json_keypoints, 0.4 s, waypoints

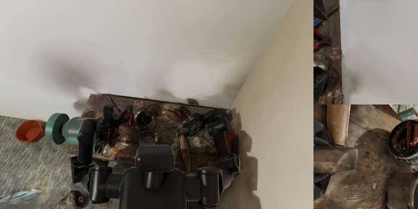R 448 -195 18, -14 68 -71, 98 20 0, 47. L 484 227 267, 86 -17 -48, -19 -98 0, 95. Camera -141 -29 1297, 54 3 -84, 3 -100 -1
{"right": {"points": [465.4, -277.5, 104.0, 415.3, -202.2, 18.3, 481.1, -188.6, 18.2]}, "left": {"points": [380.7, 247.5, 324.5, 472.8, 170.9, 266.7, 495.0, 283.3, 266.7]}}

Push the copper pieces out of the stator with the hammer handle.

{"right": {"points": [465.7, -276.2, 116.2, 437.5, -196.7, 30.1, 459.9, -192.1, 30.0]}}
